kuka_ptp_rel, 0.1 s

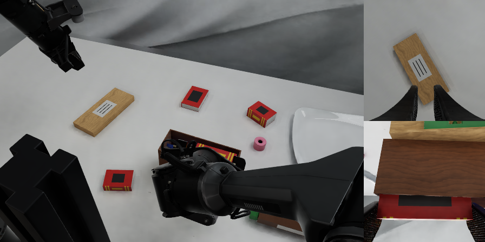R joints 69 107 -57 -67 53 -61, 277 -22 123, 77 -6 -63, 6 100 -2, 84. L joints 21 92 -73 -20 58 66, 370 324 217, 40 -20 -89, -67 -73 -13, 15. Camera -100 -86 616, 66 23 -72, 32 -95 0

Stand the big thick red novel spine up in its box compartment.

R: PTP_REL {A1 0.00, A2 -0.05, A3 -0.01, A4 0.04, A5 0.05, A6 -0.09}
R: GRIP(72.8)
L: GRIP(15.1)
